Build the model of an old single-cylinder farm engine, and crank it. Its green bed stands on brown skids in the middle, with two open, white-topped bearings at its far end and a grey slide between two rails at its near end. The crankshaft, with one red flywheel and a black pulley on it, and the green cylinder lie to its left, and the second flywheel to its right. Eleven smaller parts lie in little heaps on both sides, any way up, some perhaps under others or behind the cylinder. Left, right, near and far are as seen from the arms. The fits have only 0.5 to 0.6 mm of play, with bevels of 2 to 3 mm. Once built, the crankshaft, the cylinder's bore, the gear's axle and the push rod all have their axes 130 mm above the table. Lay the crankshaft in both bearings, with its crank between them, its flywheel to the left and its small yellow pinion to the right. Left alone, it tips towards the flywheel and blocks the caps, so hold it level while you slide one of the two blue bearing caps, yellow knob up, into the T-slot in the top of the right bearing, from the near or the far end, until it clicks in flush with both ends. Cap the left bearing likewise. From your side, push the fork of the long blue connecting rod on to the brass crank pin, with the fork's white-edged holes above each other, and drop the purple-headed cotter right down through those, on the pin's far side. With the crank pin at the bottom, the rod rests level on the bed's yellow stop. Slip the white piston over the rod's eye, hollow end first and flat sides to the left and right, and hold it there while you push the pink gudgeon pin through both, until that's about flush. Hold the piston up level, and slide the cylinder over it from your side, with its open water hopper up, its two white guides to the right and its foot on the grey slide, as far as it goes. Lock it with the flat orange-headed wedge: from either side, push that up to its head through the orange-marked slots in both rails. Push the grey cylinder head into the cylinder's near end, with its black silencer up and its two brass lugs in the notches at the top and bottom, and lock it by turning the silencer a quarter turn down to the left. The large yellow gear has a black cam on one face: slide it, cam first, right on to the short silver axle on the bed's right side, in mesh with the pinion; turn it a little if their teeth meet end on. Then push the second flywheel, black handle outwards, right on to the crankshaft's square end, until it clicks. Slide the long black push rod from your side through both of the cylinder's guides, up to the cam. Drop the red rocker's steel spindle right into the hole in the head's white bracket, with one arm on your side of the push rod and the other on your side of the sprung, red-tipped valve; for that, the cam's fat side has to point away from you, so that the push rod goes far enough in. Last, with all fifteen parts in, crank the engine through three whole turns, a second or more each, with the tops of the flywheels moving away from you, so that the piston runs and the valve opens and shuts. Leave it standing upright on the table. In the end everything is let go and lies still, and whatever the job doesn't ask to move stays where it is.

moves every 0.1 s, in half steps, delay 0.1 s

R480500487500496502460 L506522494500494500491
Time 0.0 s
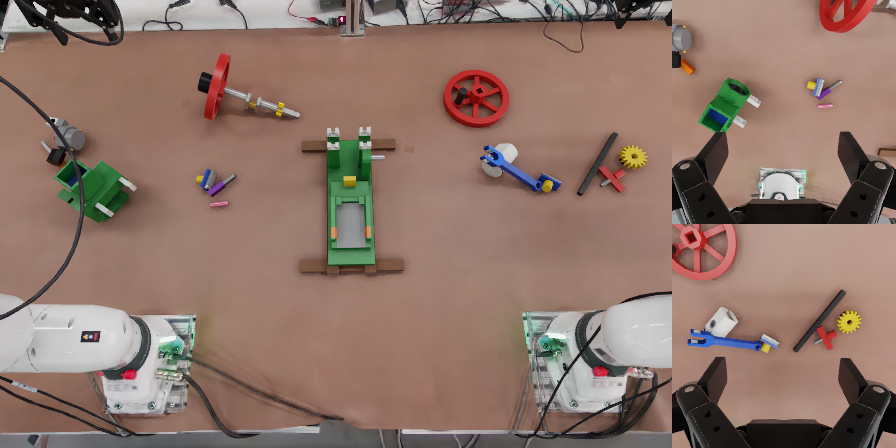C571 R645662407505600496600495501088e639596289 L379653393496600493600504504088e378594279

R459498473500494504460 L512546488500488500491
R435498456498488508460 L518570482500480502491
R420494440500486510476 L525584479500474502500
R424490436500486512492 L525574475500476502500
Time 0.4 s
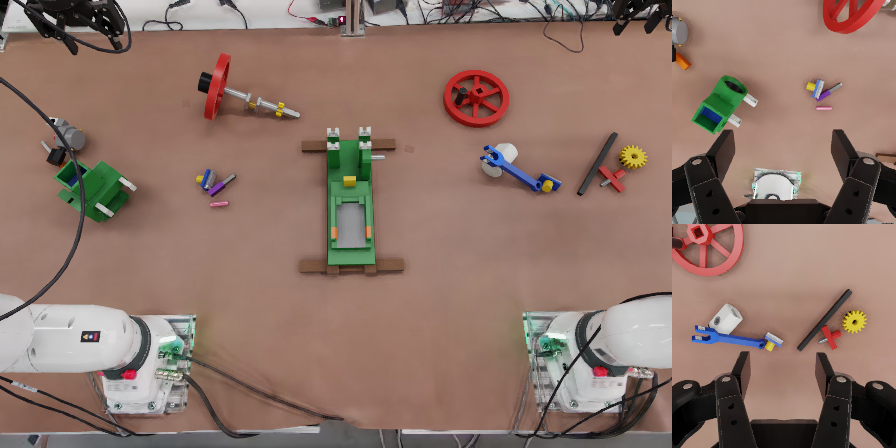C571 R638663405504600495600496505047e638596287 L380662393496600491599505512078e378594279

R424486428500482514500 L523564473502474502500
R424486424500480516500 L521556473504472500500
R422490422500476518500 L521554471504470500500
R442492436500482514500 L517538472504476500500
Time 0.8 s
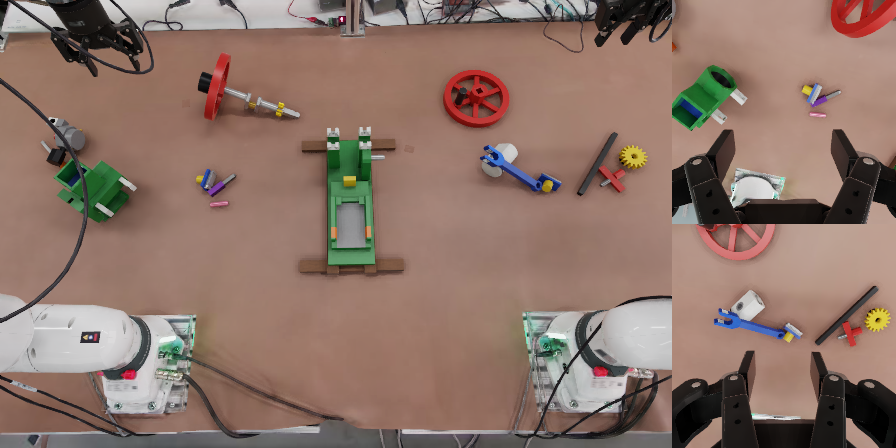C571 R627662397498600494599502514047e638594282 L383673391496599489596507525078e378594279

R440492434500480514500 L519536470504476500500
R434492432500476516500 L521536471504472500500
R424494428499472520500 L523542471504468500500
R442492440500478516500 L519530472504476498500
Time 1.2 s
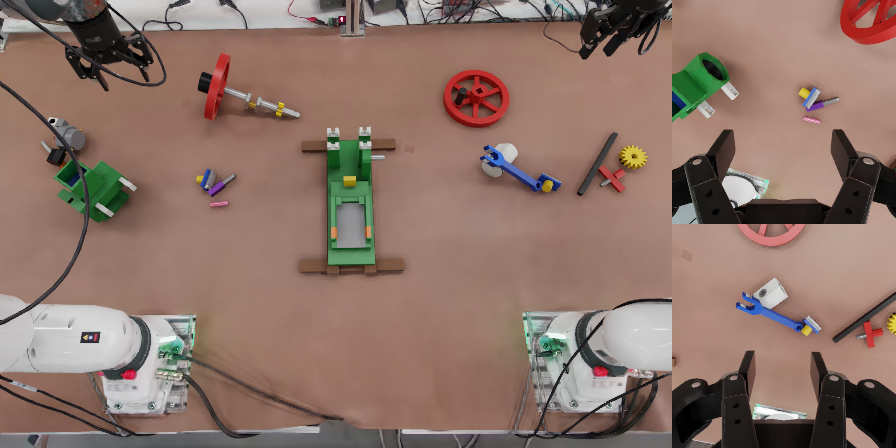C571 R618662390493599492597509524047e638593276 L385680389496599488592509538078e379594279

R442492436500480516500 L521534473504474498500
R436492434500478516500 L523538473504470498500
R426494428500474518500 L527546471504466498500
R418494422500474518500 L531554467504466498500
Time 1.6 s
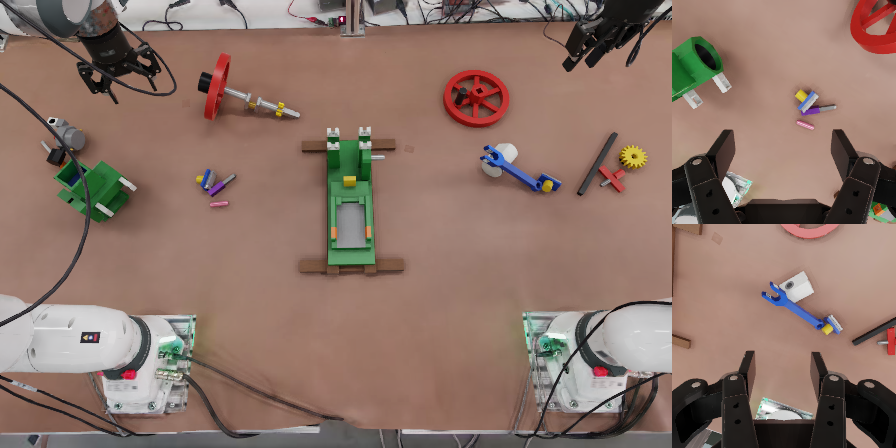C571 R607663382486598489592517535047e638593271 L386688387496599487585510552078e379594279

R416494422500474518500 L533558467504466498500
R416494422500476518500 L533558467502466498500
R442492438500482514500 L527540473502474496500
R442494442502482514500 L527540477502472496500
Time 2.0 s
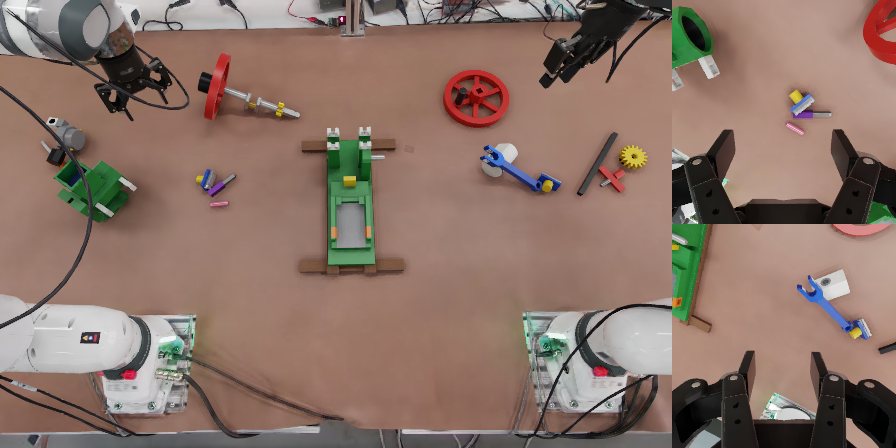C571 R596663374481597486587523543047e638592268 L389697384496599486577511563078e379594279

R436494442502480516500 L527544479504470498500
R424496440500478518500 L529554479504466498500
R414496440500478518500 L533560477502466498500
R412496442502476518500 L533562477502464498500
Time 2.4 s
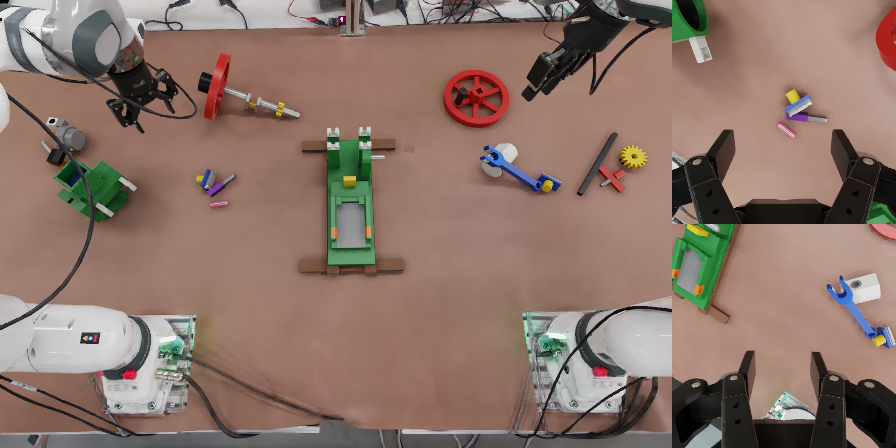C571 R586663368477596482581529551047e638592265 L391704382497599487566512574078e380594279

R409494444502476518500 L533562479500464498500
R437494456504482514500 L526544487500474496500
R437494458502482514500 L526546489500474496500
R431492456502480518500 L526548489502470496500
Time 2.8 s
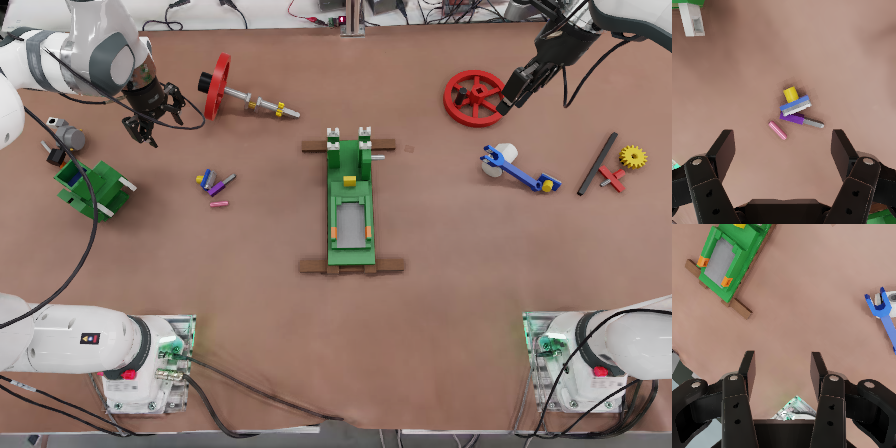C571 R574664362473594479574534558047e637592265 L394712379498599486554513583078e380594281

R419492452501478520500 L530556487502466498500
R437494462502484516500 L526544487500474498500
R435496462502484514500 L526550487500474498500
R429496460502484514500 L528554487500472496500
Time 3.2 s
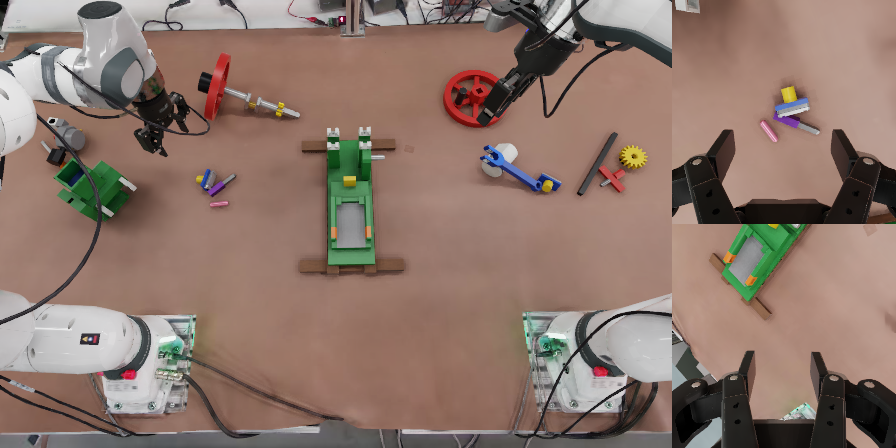C571 R564663356469592475566539564047e637592265 L396719377499599486542513590078e380595283

R417498458502482516500 L528564487502468496500
R433498466502486512500 L524552487500476496500
R431500466500486512500 L522556487500476498500
R425502466500486512500 L522558487500476498500
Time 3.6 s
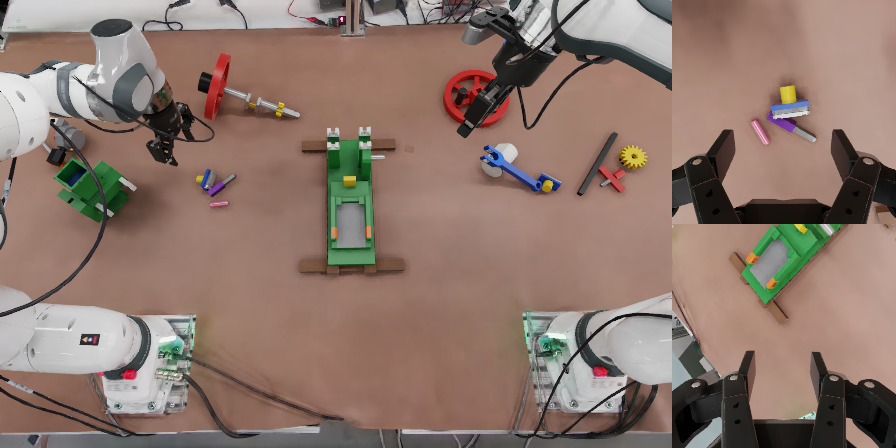C571 R553663349467590473558543569047e636592264 L398729375500599486529514595078e381596287

R413504464500484514500 L524566487502474498500
R429504472500488512500 L520552489502482496500
R427506470500488510500 L518552488500486496500
R429506472500490510500 L514548490500488496500
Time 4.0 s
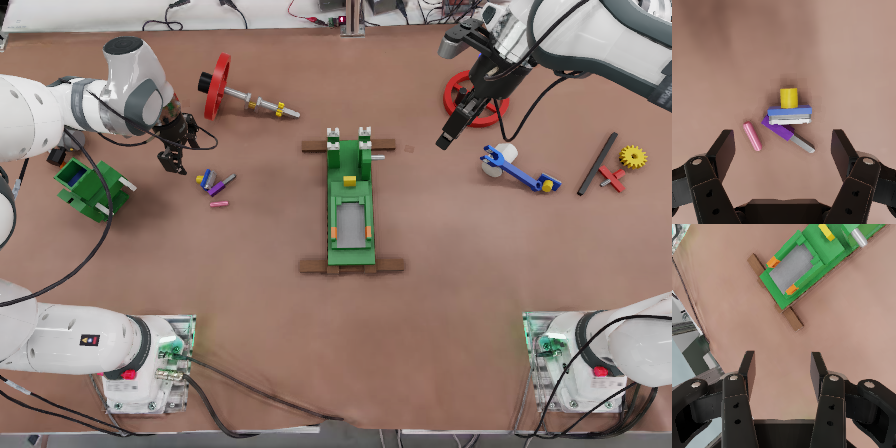C571 R544664344465589470553545572047e635592265 L399736374501599486522514597078e381597290

R427504470500490510500 L514544492502488498500
R441502478500492510500 L514534494502490496500
R450508483498494508500 L514530494502494496500
R458512487498496508500 L512526494
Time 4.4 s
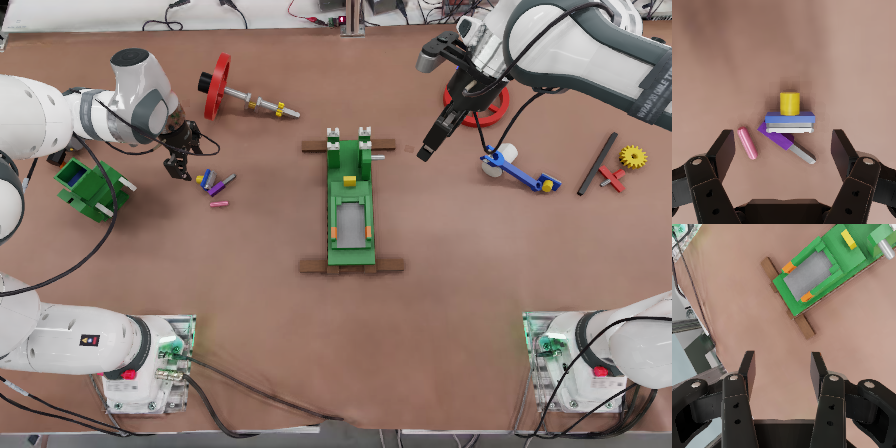C571 R536665340465588469549546574047e633592266 L399742373502599486519514597078e382599293

R462516489498498506500 L512524494
R466518489500498506500 L512522494
R472512491500498506500 L512516496
R478512491500498506500 L512510496
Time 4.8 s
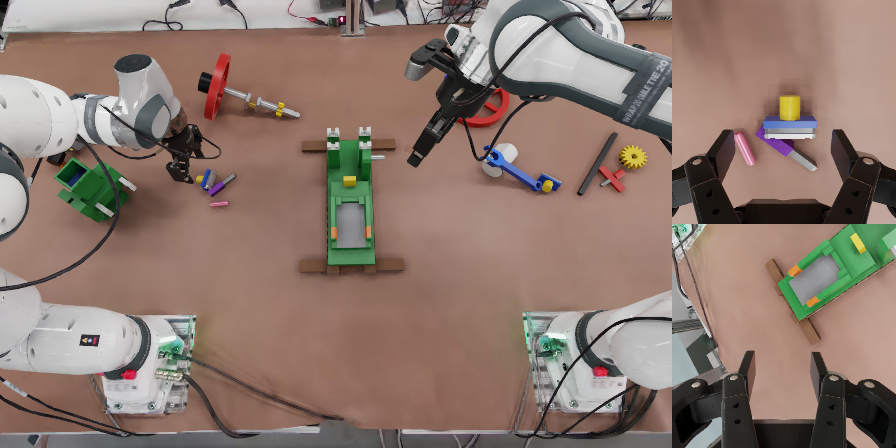C571 R532668339464588468548546574047e632592267 L399746373502599486519514597078e382600295

R482510492 L512506496
R482512492 L510502498
R480514491 L510502498
R480516491 L510502498
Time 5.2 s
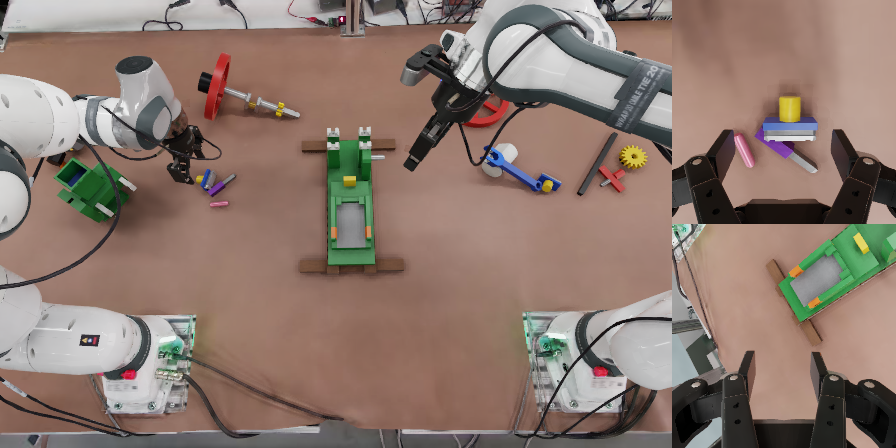C571 R531670338464588468548547574047e632593268 L399746373502599486519514597078e382600296

R482512494 L510502498
R486506494 L510502498
R488502496 L510502498
R488498498 L510502496
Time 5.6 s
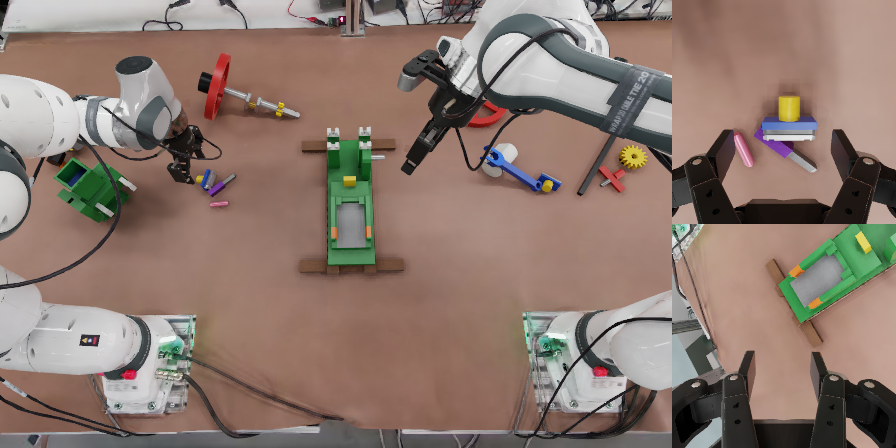C571 R530672337464588468548547574047e632593268 L400746373503599486518513597078e382600296

R488498498 L506500496
R488498498 L504500496
R488498498
R488498498
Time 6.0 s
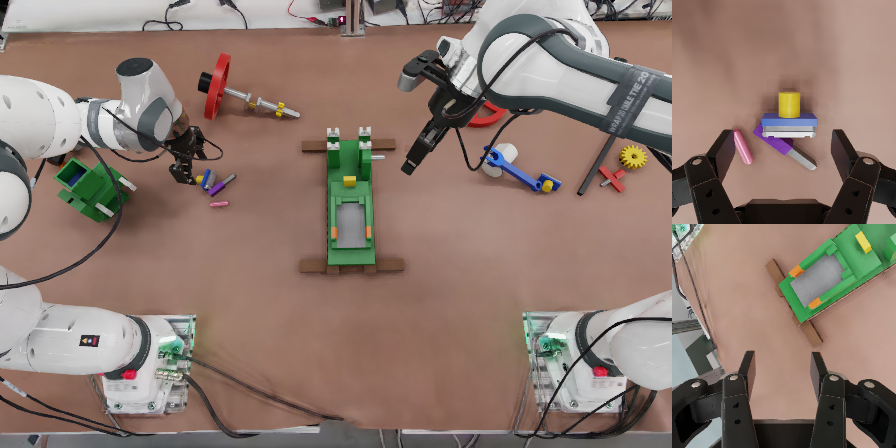C571 R530672337464588468548547574047e632593268 L401746372503599486518513598078e382600296

R488498498
R490500498
R494500498
hold
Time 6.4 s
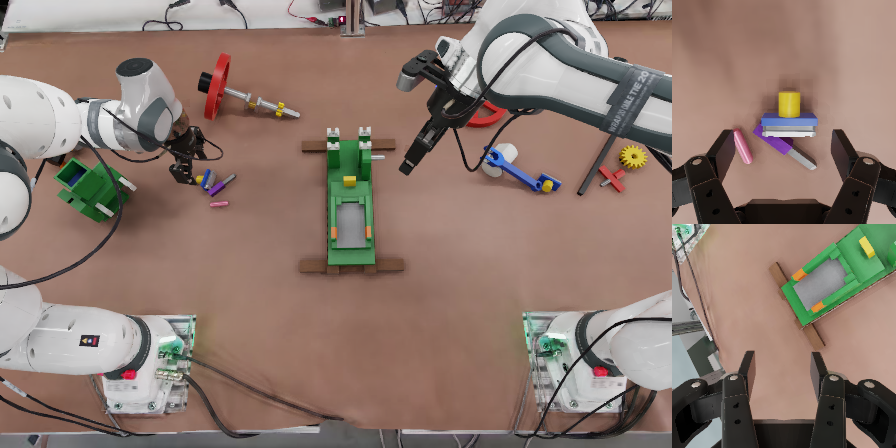C571 R529671337463587468547548575047e632593268 L401746372503599486518513598078e382600296

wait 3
L502502500
L504508500
L508514500500500498500
L510520502
L508518502
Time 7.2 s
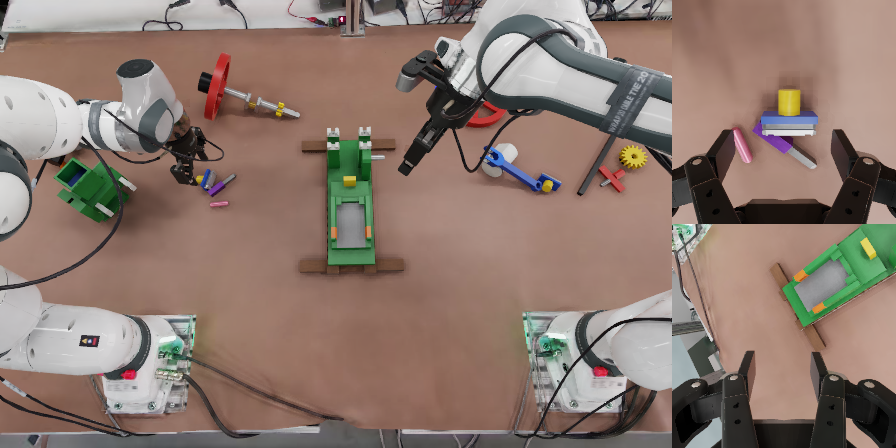C571 R529671337462587468546548575047e632593268 L402747372504599487517512598078e382600296

L508520504
L508522504498500498500
L508520504
L510522506498500496500
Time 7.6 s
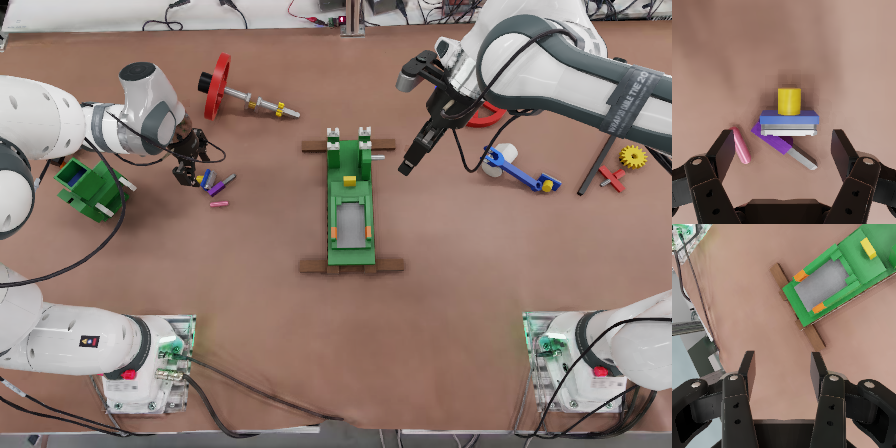C571 R529671337462587468546548575047e632593268 L402749372505599487517512598078e382601297

L512522506
L510520508
L510516508
L508512508
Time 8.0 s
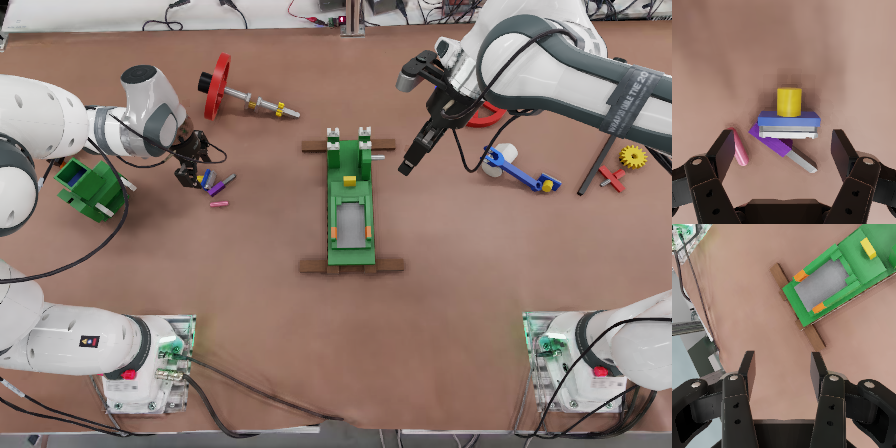C571 R529671337462587468546548575047e632593268 L403751372505599487516512598078e383601298

L508508508
L508508508
L508506508
L508506508
L508506508
L508506508
L508506508
L506506508
L504506510
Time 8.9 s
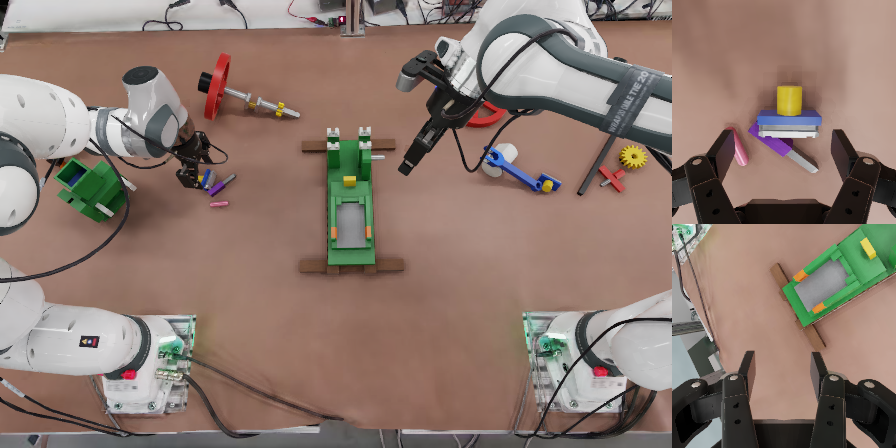C571 R529671337462587468546548575047e632593268 L404751371506599486517512598078e383601299

L500504510
L500504508
L498502506
L498500504
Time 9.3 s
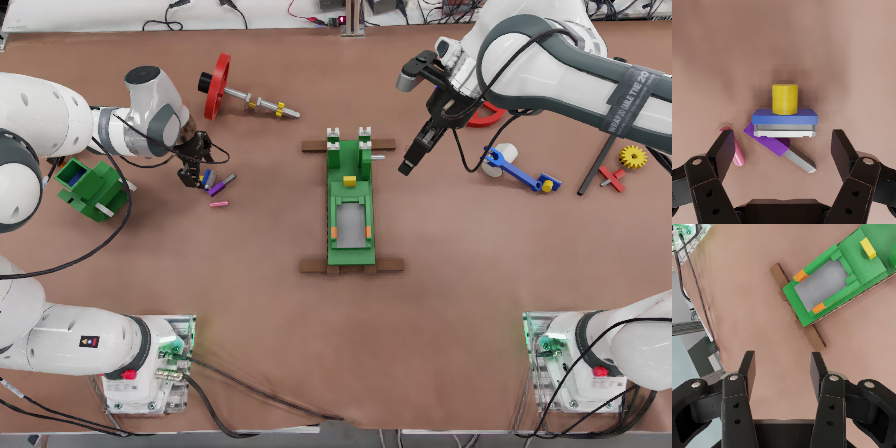C571 R529671337462587468546548575047e632593268 L404752372506599486517513598078e383602300

L498498504
L498498502
L496498502
hold
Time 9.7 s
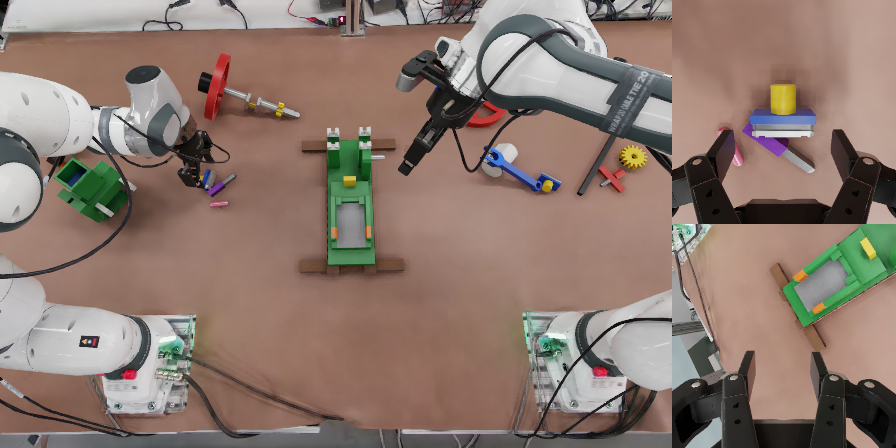C571 R529671337462587468546548575047e632593268 L404752373506599486518512598078e383602300

hold
hold
hold
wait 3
L502504498498502502500
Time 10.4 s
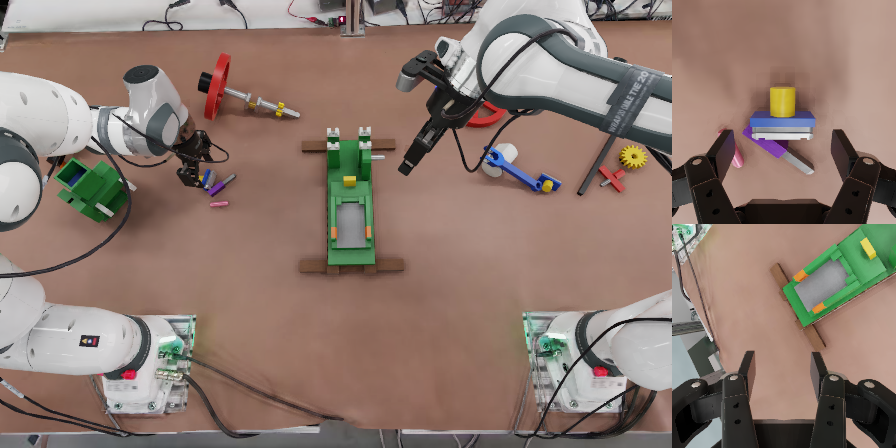C571 R529671337462587468546548575047e632593268 L404752373506599486517512598078e383602300

L504510496498502504500
L502516496
L500522496
L498524496
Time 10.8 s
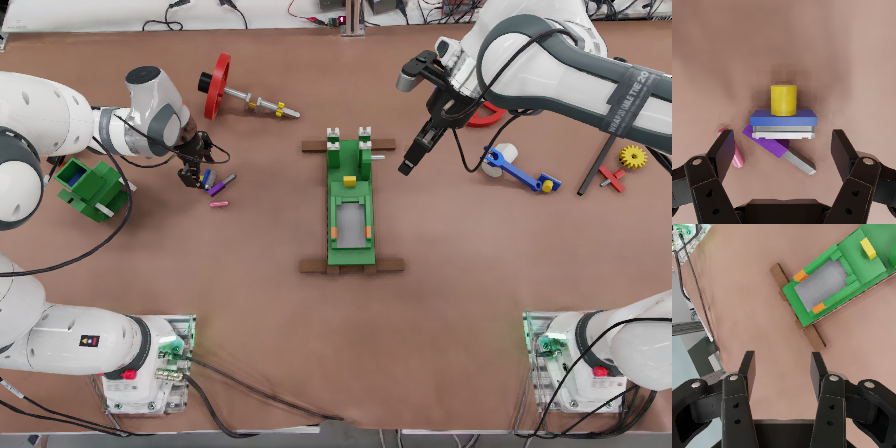C571 R529671337462587468546548575047e632593268 L404753372506599485518513597078e383603301

L498524498
L498520502
L498518502
L498518502
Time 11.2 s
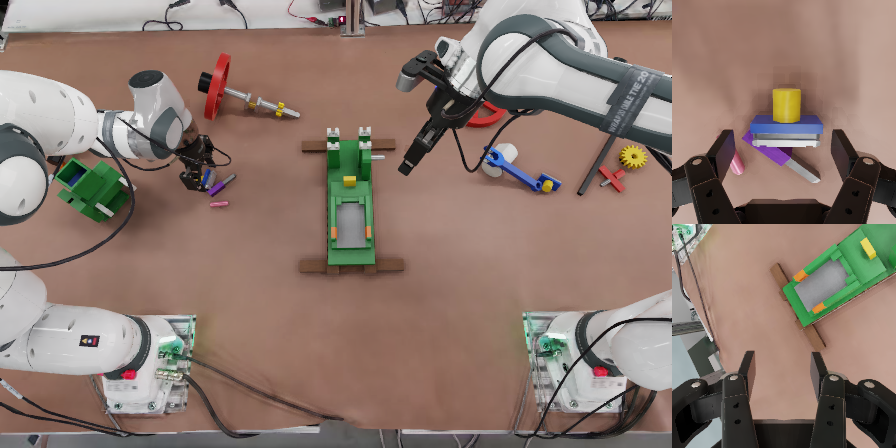C571 R529671337462587468546548575047e632593268 L404756371506599484518514597078e383604303

L498516502
L498512502504502504500
L498508502504502504500
L498504502502502504500
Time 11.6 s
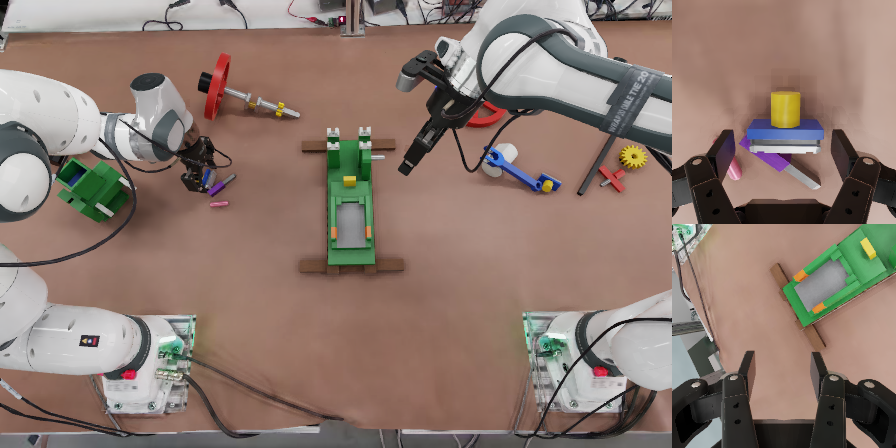C571 R529671337462587468546548575047e632593268 L404758371506599485518514597078e383604304

hold
hold
L498502500502502504460
L498502500502502504460
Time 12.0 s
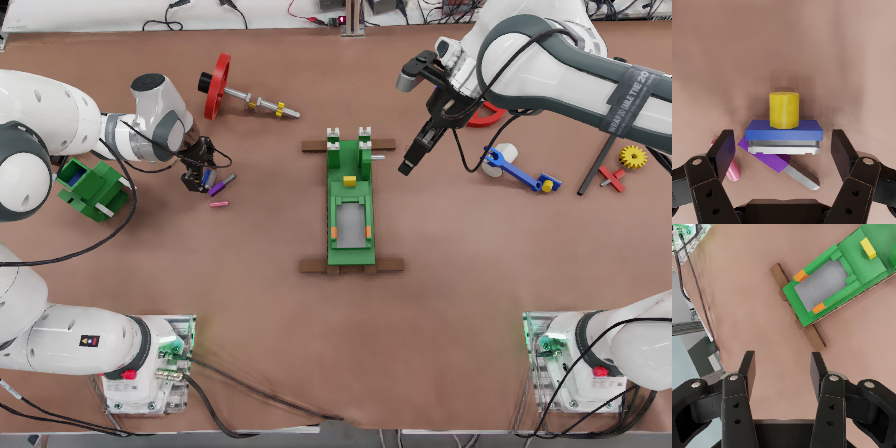C571 R529671337462587468546548575047e632593268 L404758371506599485518514597077e383605304

L498502500502502504460
L498502500502502504460
L498502500502502504460
L496502500502502504460
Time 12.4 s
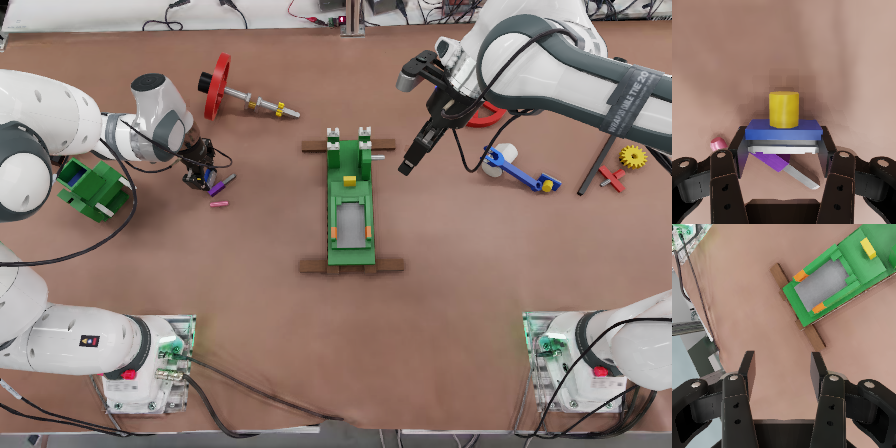C571 R529671337462587468546548575047e632593268 L405758372506599485518514597056e383605304

L494502500502502504460
L494502500
L492502500
L492502500
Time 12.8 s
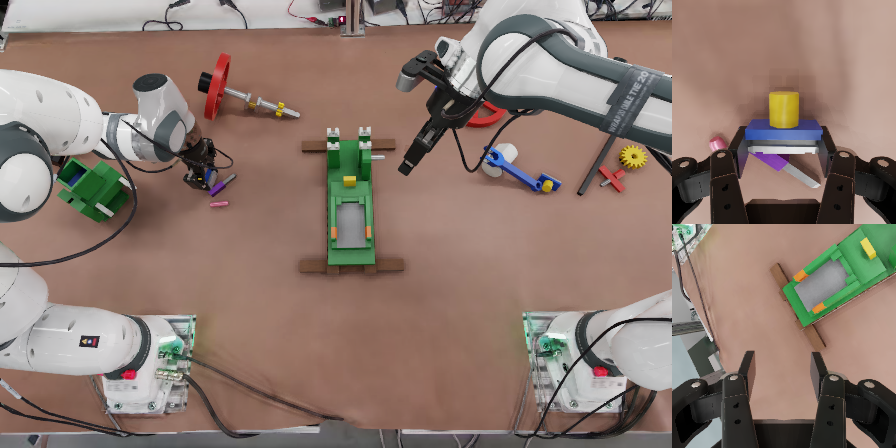C571 R529671337462587468546548575047e632593268 L405758372506599485519513597056e383605304

L492502500
L492502500
L492502498
L494502498
L496500498
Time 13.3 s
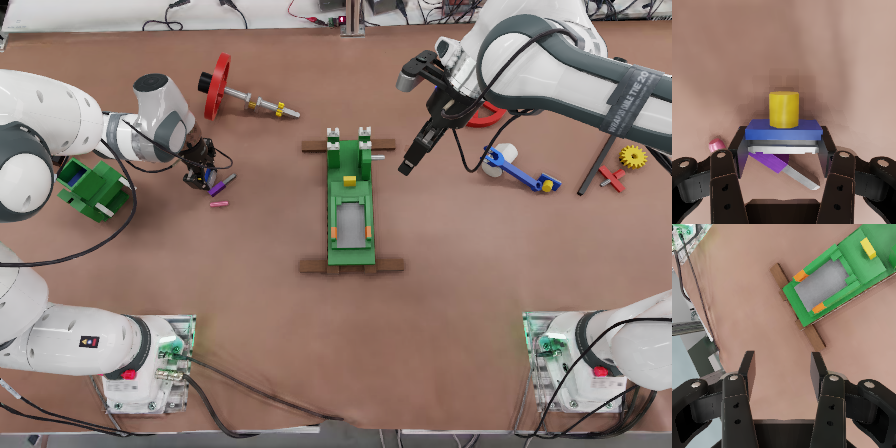C571 R529671337462587468546548575047e632593268 L405758372505599486519513597056e384605304

L496500498
L496500498
L496500498
L496500498
L496500498
L496500498
L496500498
L496500498
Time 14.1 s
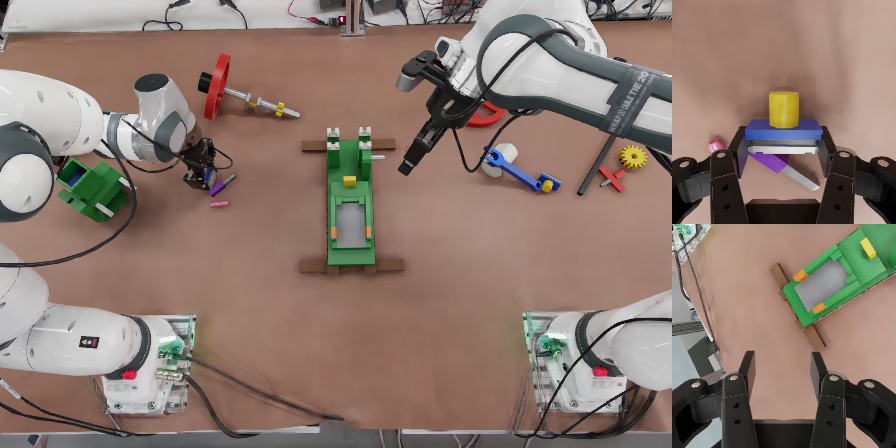C571 R529671337462587468546548575047e632593268 L405758372505599486519513597056e384605304

L496500498
L496500498
L496500498
R510484506 L496490498
R520470511500500498500 L494480498
R514488504 L494462498
R504508496 L494446498
R496524488 L504424490500504502490
R490534484 L514404484502510504490
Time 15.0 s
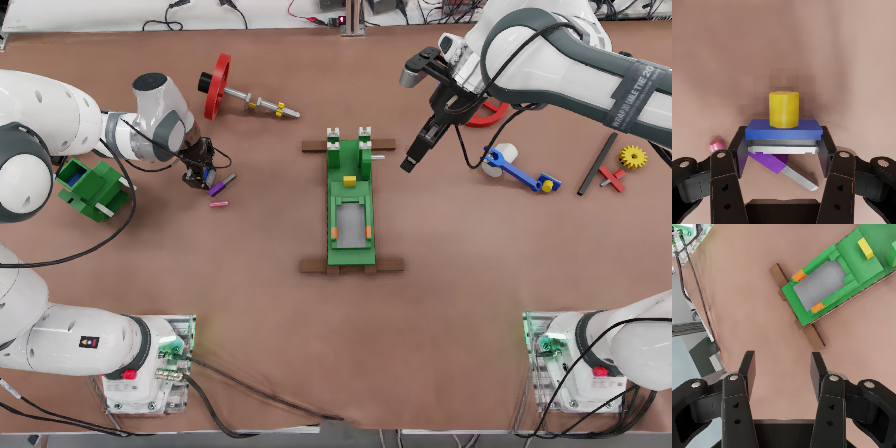C571 R530671337462587467547548574047e632593268 L404756372504599486518513597056e384603302

R490528490 L537404469504518506490
R492518494 L557412454506524508490
R494508500 L560430444506524508490
R494504502 L568444434506528510490
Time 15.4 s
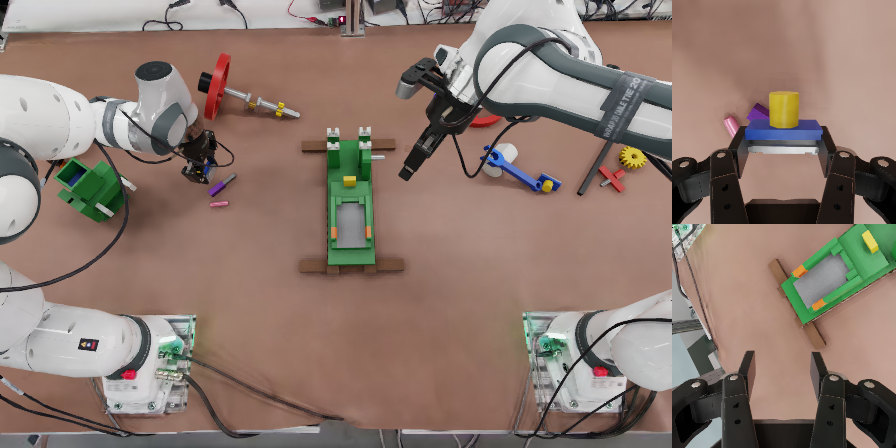C571 R529674336463587467547548574047e632593268 L411746370499599488528511595056e385600295

R494502504 L568452432508530510490
R494502504 L558458440508528510490
R494502502 L560460442510534512490
R494502502 L562460444514538514490
